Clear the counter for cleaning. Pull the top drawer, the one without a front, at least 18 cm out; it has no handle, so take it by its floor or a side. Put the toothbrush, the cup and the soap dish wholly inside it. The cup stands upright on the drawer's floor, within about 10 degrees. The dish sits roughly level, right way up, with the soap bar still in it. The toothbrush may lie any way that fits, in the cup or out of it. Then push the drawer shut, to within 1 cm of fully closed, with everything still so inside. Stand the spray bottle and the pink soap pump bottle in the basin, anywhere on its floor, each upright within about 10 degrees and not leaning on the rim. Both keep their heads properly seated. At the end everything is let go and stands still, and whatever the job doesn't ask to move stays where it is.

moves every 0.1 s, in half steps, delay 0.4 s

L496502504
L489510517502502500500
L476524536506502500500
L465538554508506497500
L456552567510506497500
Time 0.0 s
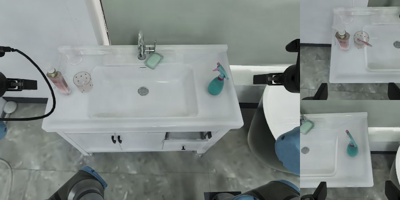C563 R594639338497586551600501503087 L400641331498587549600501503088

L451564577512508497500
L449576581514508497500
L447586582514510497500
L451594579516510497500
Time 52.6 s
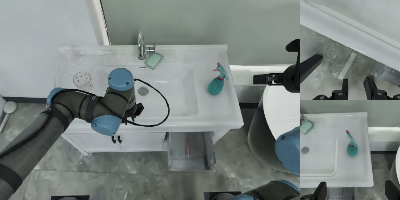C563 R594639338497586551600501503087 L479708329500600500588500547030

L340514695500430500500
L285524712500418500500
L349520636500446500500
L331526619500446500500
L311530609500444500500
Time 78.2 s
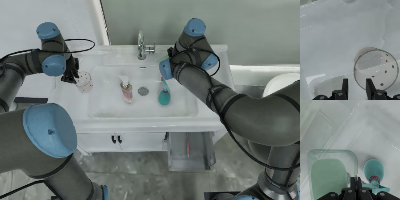C563 R530718411486598516562521425003 L408717386500600500523500597030

R446508415494518496497
R444510407492520497497
R443512397492522497497
R447516387492524497497
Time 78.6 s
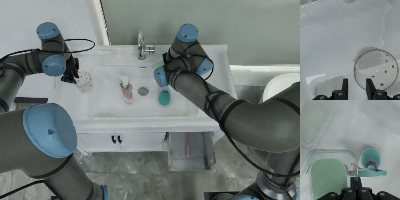C563 R522720400488598513555518419003 L408717386500600500523500597030

R450516381494524494497
R456516377496526494497
R461518370496528494497
R469520368496530494497
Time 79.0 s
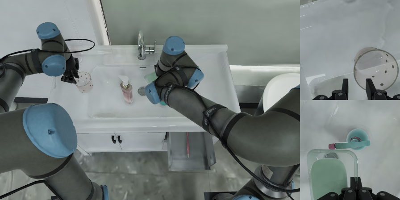C563 R513722384492599510546513412003 L408717386500600500523500597030

R477522367497530492497
R489524368499530492497
R498524370501530492497
R506524373501530492497
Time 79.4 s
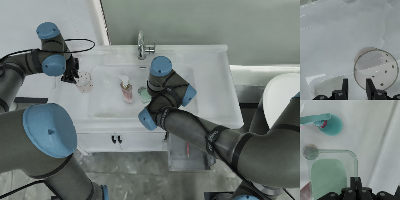C563 R505726360497600507530508405003 L408717386500600500523500597030

R514526377503530492497
R525528384506528494497
R531528392508528493497
R536528401508528495497
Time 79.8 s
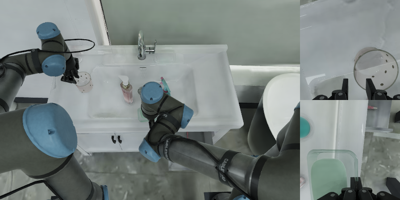C563 R503731333504600507509507401003 L408717386500600500523500597030

R540528409508528495497
R545528417510528497497
R545526427512526497497
R548528437512524497497
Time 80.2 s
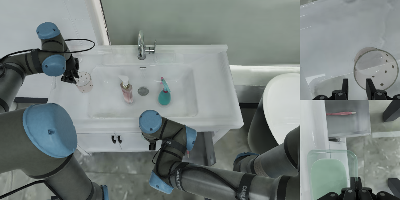C563 R508736312511599510491511401003 L408717386500600500523500597030

R549526447512522499497
R549526455510520499497
R544524463510520501497
R540522471510518501497
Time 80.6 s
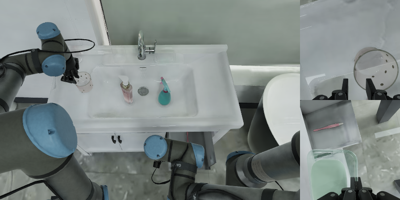C563 R516741300514598514477516404003 L408717386500600500523500597030

R536520476510516503497
R533516482510512501497
R527516486508510501497
R523512490506508502497
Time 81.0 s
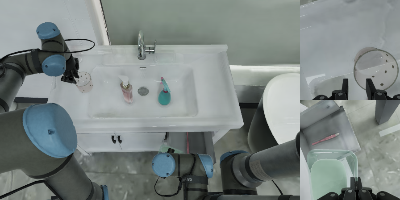C563 R525746292516597518464523409003 L408717386500600500523500597030

R518510493504506502497
R510504497
hold
hold
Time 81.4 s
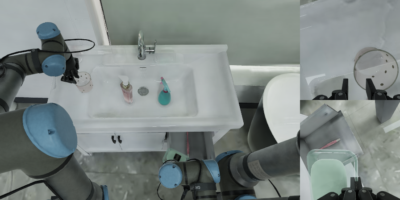C563 R530749288517596523457528414003 L408717386500600500523500597030

hold
hold
hold
R500502502500502500497
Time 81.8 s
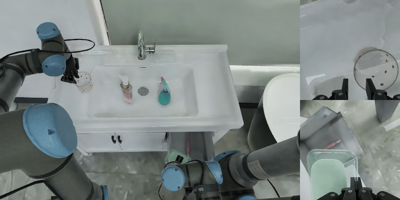C563 R532750288517596524455529415003 L408717386500600500523500597030

R496506506500506500497
R491512513500510502497
R485520519498516502497
R484530527498520502497
R482540537498526502497
R485552547498530502497
R490564555498532504497
R498578562498534504497
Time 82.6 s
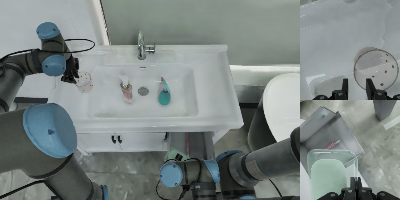C563 R531752291518596522449528419003 L408717386500600500523500597030

R508590568498536504497
R521602573498540504497
R537612572498540504497
R553620569498540504497
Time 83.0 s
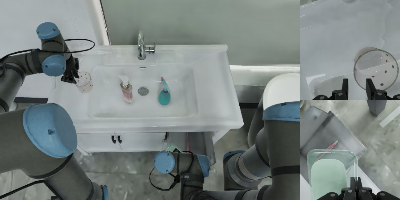C563 R529763299520596518434526430003 L408717386500600500523500597030

R566626562498540504497
R580628553498540504497
R591628542498538504497
R600622528498536504497
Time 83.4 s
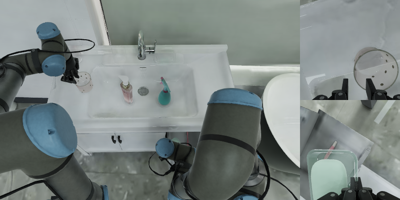C563 R533781313520597512418524448003 L408717386500600500523500597030

R601616515500534504497
R600606501500532502497
R592594492500528502497
R581580485500524502497
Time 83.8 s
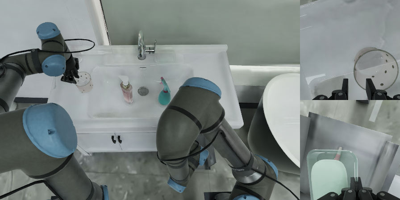C563 R551807323520598505406521472003 L408717386500600500523500597030

R567564484500520502497
R551548485500514502497
R531528490500508502497
R512512493
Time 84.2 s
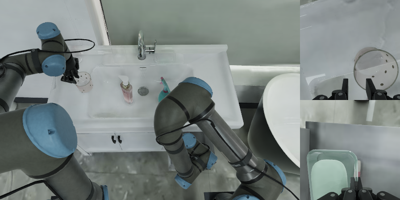C563 R568825322519598502402519490003 L408717386500600500523500597030

R502504498
hold
hold
hold
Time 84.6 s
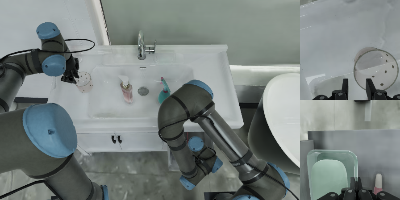C563 R575831320518598501402518497003 L408717386500600500523500597030

hold
R498506500
R498512500
R500514500
R500512500
R500508500
R500506500
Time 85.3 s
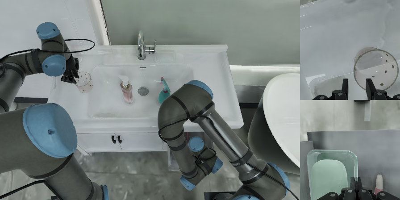C563 R575832320518598501402518497003 L408717386500600500523500597030

R500502500500500500514
R500500500500500500506
R500500500500500500506
R500500500500500500494
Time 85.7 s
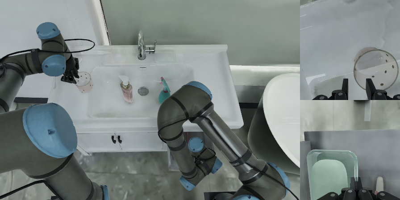C563 R575834320518598501402518497003 L408717386500600500523500597030

hold
hold
hold
hold
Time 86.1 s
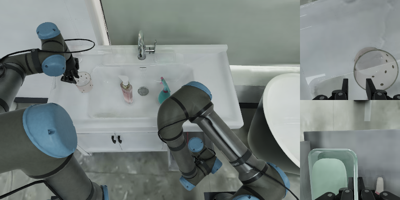C563 R575834320518598501402518497009 L408717386500600500523500597030

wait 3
R496474500
R492450501
R492410499
R494390498
R498372498
R500372498
R506372496500500500506
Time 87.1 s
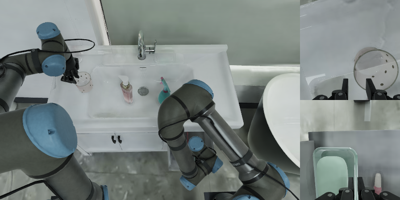C563 R574826320518598501402518497009 L408717386500600500523500597030

R510372493500500500506
R510372493500500500510
R512372493500500500505
R512372493500500500509
